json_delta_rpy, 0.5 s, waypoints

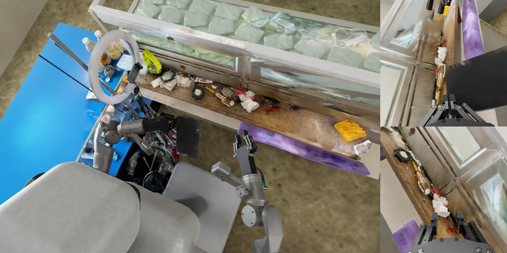R 352 -135 178, 85 49 -19, 45 -48 75, 31. L 338 107 131, 54 -82 -19, -50 -13 -85, 3. Camera 181 -165 940, 18 26 -95, 38 -91 -18

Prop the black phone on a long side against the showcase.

{"right": {"position": {"x": -18.7, "y": 21.8, "z": 0.6}, "rotation": {"roll": -9.3, "pitch": -3.4, "yaw": 6.4}, "grip": 0.35}, "left": {"position": {"x": 16.4, "y": -68.1, "z": 16.6}, "rotation": {"roll": 3.7, "pitch": -4.8, "yaw": -5.5}, "grip": 0.00}}
